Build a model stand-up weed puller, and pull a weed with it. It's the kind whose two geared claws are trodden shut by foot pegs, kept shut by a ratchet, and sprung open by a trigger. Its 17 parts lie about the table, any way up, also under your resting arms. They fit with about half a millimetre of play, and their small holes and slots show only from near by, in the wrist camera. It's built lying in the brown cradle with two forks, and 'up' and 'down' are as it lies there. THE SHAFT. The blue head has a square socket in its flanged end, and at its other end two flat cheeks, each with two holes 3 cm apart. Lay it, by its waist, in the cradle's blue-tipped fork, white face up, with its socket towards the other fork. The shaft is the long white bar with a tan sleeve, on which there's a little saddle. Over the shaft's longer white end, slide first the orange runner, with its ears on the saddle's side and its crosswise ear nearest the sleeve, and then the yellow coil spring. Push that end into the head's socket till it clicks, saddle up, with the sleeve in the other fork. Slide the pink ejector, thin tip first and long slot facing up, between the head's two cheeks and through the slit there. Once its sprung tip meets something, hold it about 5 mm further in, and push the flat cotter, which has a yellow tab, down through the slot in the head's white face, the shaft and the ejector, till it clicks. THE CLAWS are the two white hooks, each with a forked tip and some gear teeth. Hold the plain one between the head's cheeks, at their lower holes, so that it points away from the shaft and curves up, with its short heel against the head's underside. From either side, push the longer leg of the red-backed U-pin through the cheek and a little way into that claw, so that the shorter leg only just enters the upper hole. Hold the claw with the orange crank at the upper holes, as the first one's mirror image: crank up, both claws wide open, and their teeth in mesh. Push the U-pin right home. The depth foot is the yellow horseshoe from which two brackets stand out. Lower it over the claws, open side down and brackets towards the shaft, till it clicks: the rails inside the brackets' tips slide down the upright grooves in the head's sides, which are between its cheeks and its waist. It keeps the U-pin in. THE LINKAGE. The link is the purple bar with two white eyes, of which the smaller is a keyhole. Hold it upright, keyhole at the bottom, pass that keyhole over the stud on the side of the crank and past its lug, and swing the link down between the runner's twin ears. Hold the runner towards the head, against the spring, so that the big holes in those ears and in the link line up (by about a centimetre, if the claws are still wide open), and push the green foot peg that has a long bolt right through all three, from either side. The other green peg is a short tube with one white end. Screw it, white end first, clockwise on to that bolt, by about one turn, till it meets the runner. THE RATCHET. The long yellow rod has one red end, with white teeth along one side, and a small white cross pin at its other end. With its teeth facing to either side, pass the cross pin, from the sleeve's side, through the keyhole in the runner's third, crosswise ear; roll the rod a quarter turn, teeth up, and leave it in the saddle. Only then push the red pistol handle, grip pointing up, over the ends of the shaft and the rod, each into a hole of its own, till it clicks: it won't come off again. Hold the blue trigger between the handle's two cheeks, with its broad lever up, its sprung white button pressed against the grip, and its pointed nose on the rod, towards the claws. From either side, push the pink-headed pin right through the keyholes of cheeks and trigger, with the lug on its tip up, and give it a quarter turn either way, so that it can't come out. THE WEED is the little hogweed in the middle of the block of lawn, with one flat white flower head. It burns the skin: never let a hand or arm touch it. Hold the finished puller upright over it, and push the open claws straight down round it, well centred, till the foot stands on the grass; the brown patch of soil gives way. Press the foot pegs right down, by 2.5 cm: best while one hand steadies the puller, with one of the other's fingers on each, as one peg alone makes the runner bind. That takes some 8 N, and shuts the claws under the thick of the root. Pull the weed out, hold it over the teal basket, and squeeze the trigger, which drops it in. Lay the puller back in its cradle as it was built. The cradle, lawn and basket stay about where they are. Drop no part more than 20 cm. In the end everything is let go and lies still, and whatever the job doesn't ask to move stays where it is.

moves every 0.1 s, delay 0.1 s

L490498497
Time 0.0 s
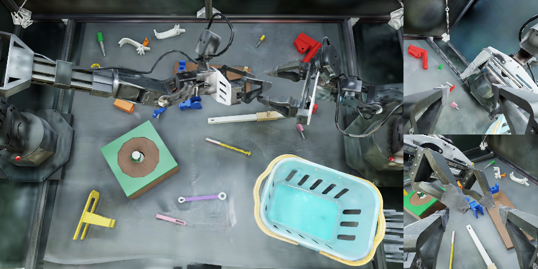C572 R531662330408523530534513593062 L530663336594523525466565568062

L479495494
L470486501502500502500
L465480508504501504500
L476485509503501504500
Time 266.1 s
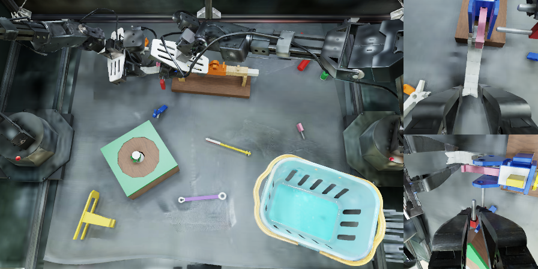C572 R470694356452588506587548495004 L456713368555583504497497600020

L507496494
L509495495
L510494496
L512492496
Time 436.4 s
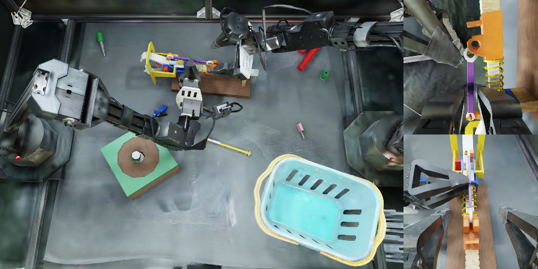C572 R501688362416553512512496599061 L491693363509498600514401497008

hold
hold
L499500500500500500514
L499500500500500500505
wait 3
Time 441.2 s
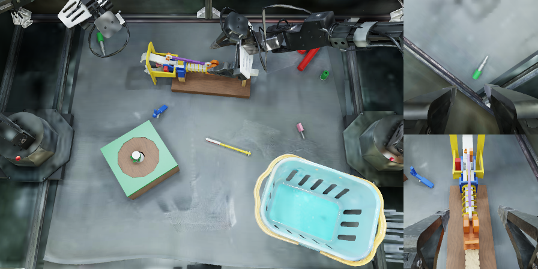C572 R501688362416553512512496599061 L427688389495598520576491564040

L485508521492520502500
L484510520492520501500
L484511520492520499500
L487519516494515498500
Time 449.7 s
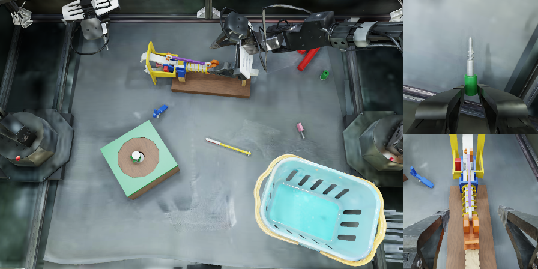C572 R501688362416553512512496599061 L423709397501600504597498526016

R506500499500500498460 L537483509502505493490
R512499498500500497460 L538486508501505493490
R517499497500500496460 L538489505500505492490
R520498497501501496472 L539488504500506492490
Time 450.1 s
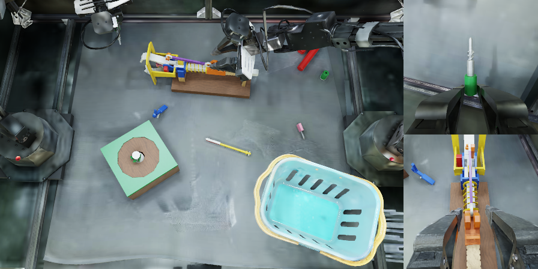C572 R503688362417555511511496599022 L435704398508600504597491521016

R520500498501501496486 L539488503500506493490
R519502497500500496500 L539488503501506493490
R515506498500500496500 L539487501500506493490
R512509499500501496500 L539487500500506492490
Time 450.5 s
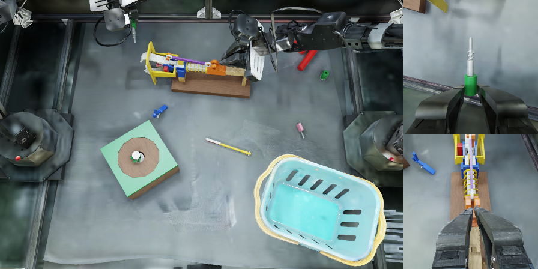C572 R509688361420559512511495599000 L447702398516599502598484515016

R508511499500501496500 L539487500500506492490
R507511499500501496500 L539486499500506492490
R504509499 L539487499500506492490
R503507498 L539489498500506492490
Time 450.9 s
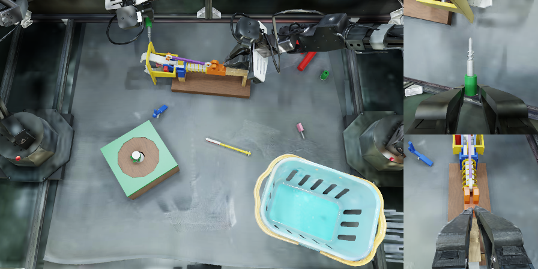C572 R511690361422561513511493599000 L459699397523597499597477509016

R502505498 L540490499500506491490
R502505497 L540490498500507491490
R502505497 L542490497500507491490
R501505498 L545491496500507490490
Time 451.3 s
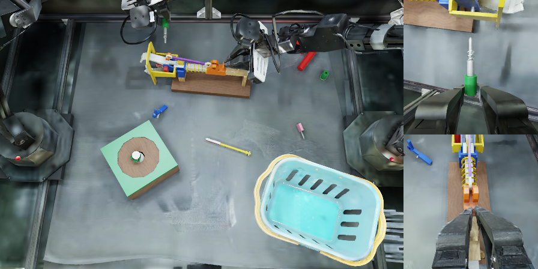C572 R511691361423562513511493599000 L472698395531595495595469502016

R501505498 L547491496500508489490
R501504498 L532491498501505492490
R501505498 L532491497501504492490
R501505498 L537490496501505491490
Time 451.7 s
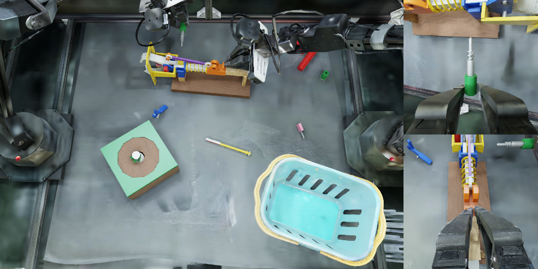C572 R511691361423562513511493599000 L484698392538592491592461496016

R501504498 L541491493501506491490
R501504498 L532490494501504493490
R501505498 L526491494501503495490
R501505498 L523492496501501496490
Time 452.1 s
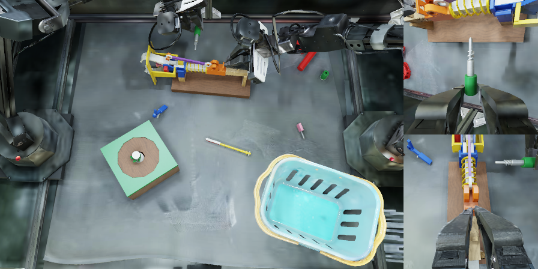C572 R511691361423562513511493599000 L494699389543589488589456491016

R501504498 L522492495501501496490
R501505498 L520492495501501496490
R501505498 L513491499501500497490
R501504498 L511491500
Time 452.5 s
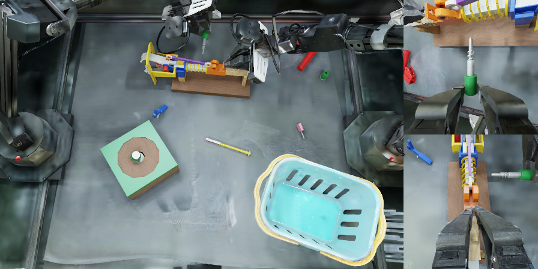C572 R511691361423562513511493599000 L499700386544589487588454489016

R501504498 L511491500
R501504498 L512491498
R501504498 L513491498502500497490
R501505498 L513490499502500497490
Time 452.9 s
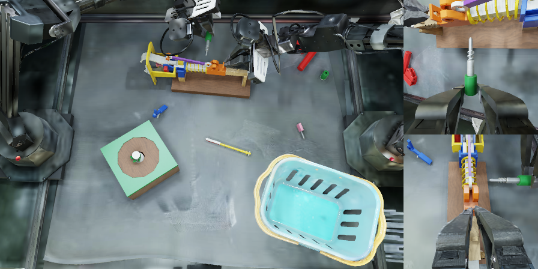C572 R511691361423562513511493599000 L501700385544589487588454490016

R501503499 L512491499502499497490
R501503498 L509490501
R501503498 L507491502
R501503499 L505490503
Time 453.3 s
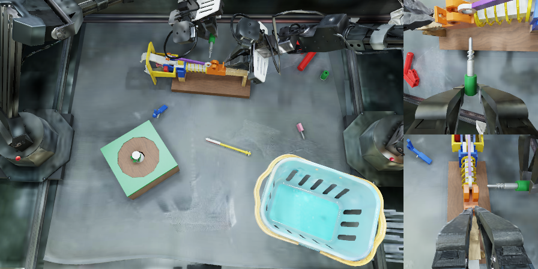C572 R512691361423562513512493599000 L504700384545588487588454490016

R500503499 L505490503
R500503499 L505490503
R501503499 L505490503
R500503499 L505489503
R501503499 L505489503
R501503499 L504491502
R501503499 L502493501
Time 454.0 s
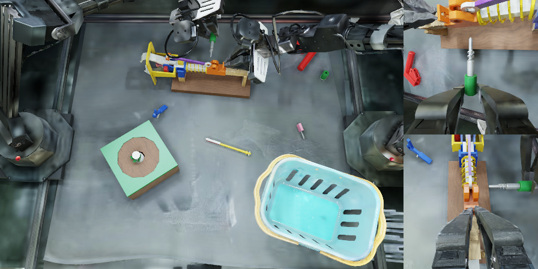C572 R512691361423562513512493599000 L504700384546588488588453490016

R500503499 L501494501
R500503499 L501495501
R500503499 L501495501
R500502499 L501495501
R500503499 L501495501
R500502499 L501495501
R500502499 L501495501
R501503498 L501496501
R500502499 L500496500
R500502499 L500497500
R500502499 L500497500
R501503498 L500498500
R501503498 L500498500
R500502499 L500498500
R500502499 L500498500
R502502498 L499497498
R503502497 L498496497501500500490
R504503497 L498496495502500500490
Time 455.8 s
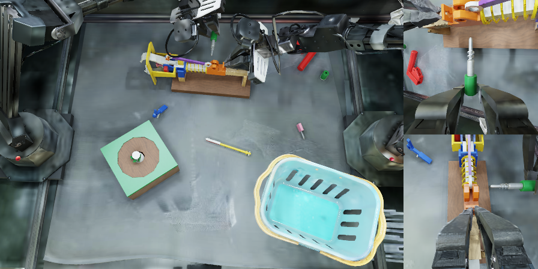C572 R512691361423562513512494599000 L505698385547588489587452490016

R504504498 L497499493
R501502499 L496500492502500501490
R500502500 L495501492
R498502499 L495501492502499501490
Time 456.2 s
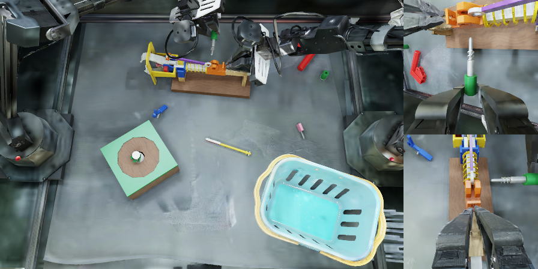C572 R512692360423563513512494599000 L505696383548587491587452489016

R497502500 L495501492
R494501500 L496503494
R493501499 L497504496
R491498499 L496505497
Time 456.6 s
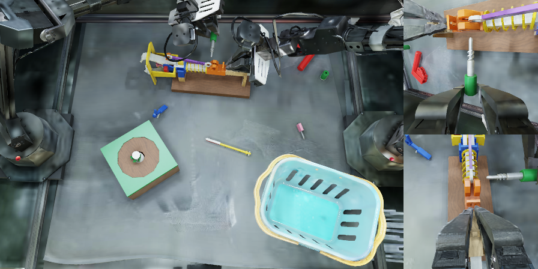C572 R512693360424563513512494599000 L505695382548587493587452488016

R490496499 L496505497
R489496500 L497504497
R489496500 L497504497
R489496500500499502500 L497503497
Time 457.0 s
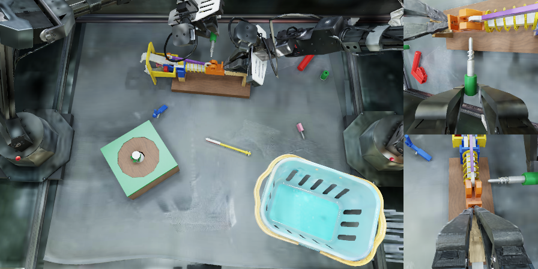C572 R511693360424563513512494599000 L504696382548588494587452488016

R489496499 L497503497
R490495499 L497504497
R492495499 L497504497
R492494499 L497504497
